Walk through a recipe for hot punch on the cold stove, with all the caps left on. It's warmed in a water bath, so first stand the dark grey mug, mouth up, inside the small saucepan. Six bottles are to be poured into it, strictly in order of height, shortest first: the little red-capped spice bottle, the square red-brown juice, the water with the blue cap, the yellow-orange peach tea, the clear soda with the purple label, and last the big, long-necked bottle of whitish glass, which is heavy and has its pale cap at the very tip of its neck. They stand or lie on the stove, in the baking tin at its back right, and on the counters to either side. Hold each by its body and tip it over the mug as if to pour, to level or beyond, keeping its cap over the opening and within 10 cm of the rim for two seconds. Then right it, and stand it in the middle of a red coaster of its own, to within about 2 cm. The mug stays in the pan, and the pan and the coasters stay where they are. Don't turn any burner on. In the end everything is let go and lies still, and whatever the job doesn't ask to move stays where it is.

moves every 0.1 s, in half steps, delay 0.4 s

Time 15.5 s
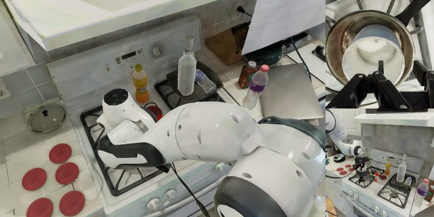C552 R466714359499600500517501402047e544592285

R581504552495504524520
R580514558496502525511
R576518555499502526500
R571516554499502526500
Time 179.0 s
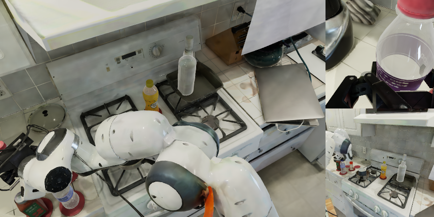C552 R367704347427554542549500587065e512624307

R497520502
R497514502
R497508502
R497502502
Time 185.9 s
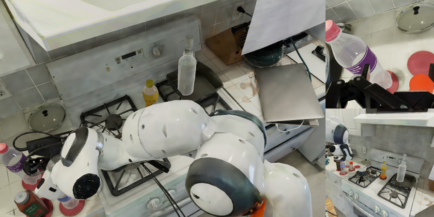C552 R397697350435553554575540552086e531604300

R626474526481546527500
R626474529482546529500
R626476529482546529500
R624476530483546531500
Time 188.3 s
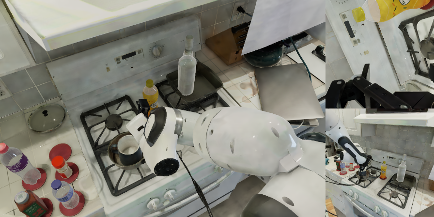C552 R476690392470544585484585450086e552589277

R578518570494534541500
R577518573494532541500
R576518574495532540500
R576520574496532541500
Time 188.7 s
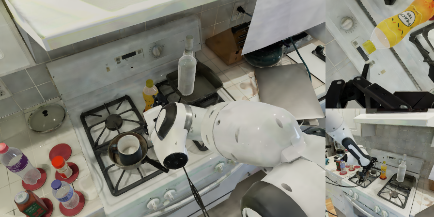C552 R489692401477542588459578452086e553589280

R576522574496532541500
R574522575496532541500
R574522575497532543500
R573522578499532542500
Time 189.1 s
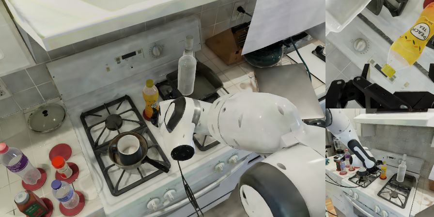C552 R499694411483540590436565459086e554591286

R573524578500532544500
R570526577500530544500
R566526573501528541500
R551520556500522532500
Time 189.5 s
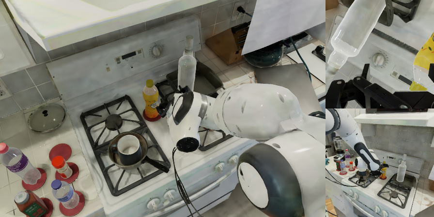C552 R509696422489538592418549470086e556593293

R544518548502520527500
R538514541502518524500
R536512537501516522500
R533512532502514520500
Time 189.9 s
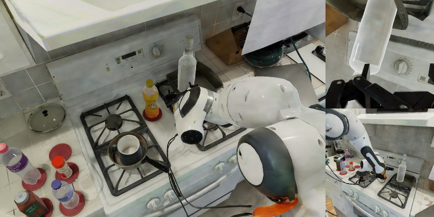C552 R519698433495535593406529484086e558596300

R526510522500510512500
R523510519502508511500
R521510516501508509500
R522508517502510511500
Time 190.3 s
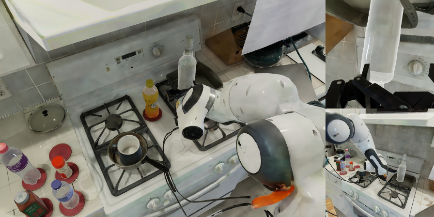C552 R523700439498533594402516493086e560599305

R522508517502510511500
R521508516500510512500
R519510517500510512500e523512516
R518508511500508507500e521510513
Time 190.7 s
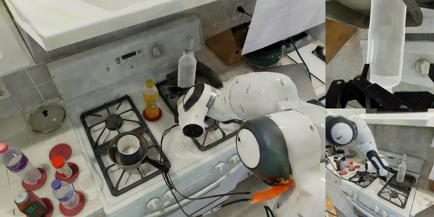C552 R525701442500533595401510497086e560600307

R517508506499506505500
R515508503
R513506499
R511504498
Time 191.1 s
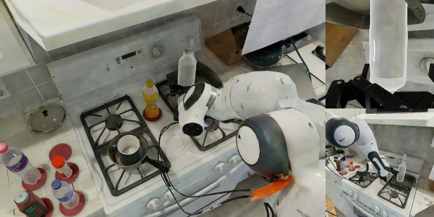C552 R525701444501531595400503500086e561602309

R510504497
R510504497
R510504497
R507504496
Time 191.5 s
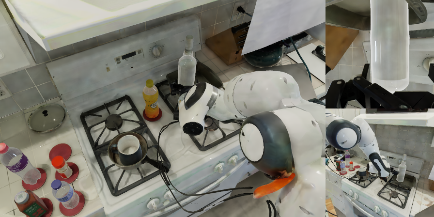C552 R526702445501532595400501501086e563603310

R504502495
R502502496
R500500496
hold
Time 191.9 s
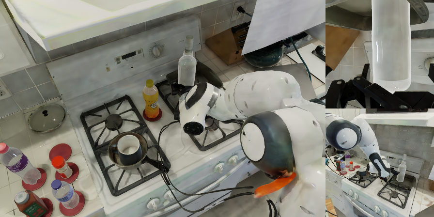C552 R527702445502532595400501502086e564603311

hold
hold
hold
hold
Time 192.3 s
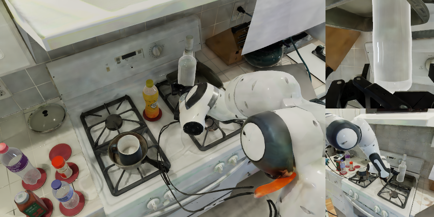C552 R527702445502532595400501502086e564603311

hold
hold
hold
hold
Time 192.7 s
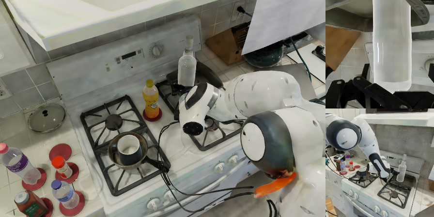C552 R527703445503532595400502502086e564603311

R502508527502500499500
R504516555503500498500
R504520558
R502530575
R501536581
R499538582
R496536576e518562563
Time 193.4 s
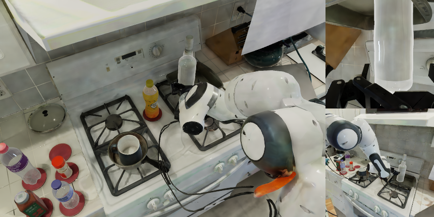C552 R528702447503531595400502503086e564603312

R493532560e516552551
R491530552
R492526546
R492522542
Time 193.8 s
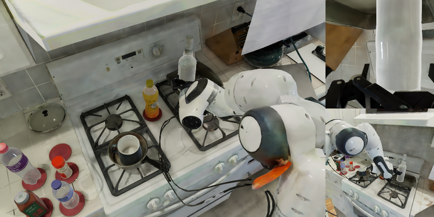C552 R529704455505530595400503504086e565608317

R491522540
R490522531496494500500
R490522531496494500500
R489522529496494500500
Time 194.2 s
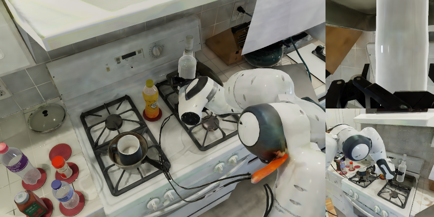C552 R530706460506530595400503505086e566613322

R490522531497494502500
R493522527
R493522523
R492522518
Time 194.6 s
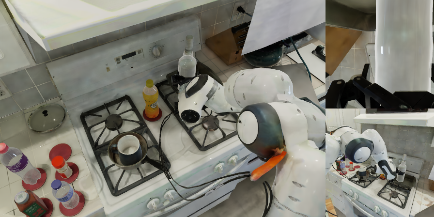C552 R530707463506530595400503505086e567615324

R493520516
R495520515
R495516512
R496512509
